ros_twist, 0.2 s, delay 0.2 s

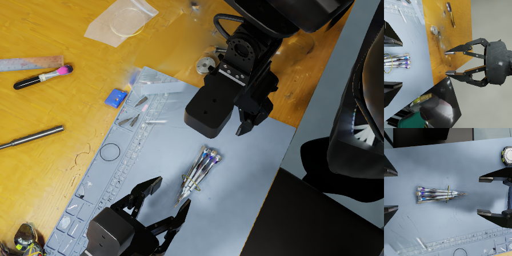R 288 -91 109, 0 22 -98, 100 0 0, 39. L 297 56 89, -8 -93 -35, -100 9 0, 47. Camera 155 207 961, 19 -28 -94, -83 -56 0

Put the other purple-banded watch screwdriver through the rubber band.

finished: true
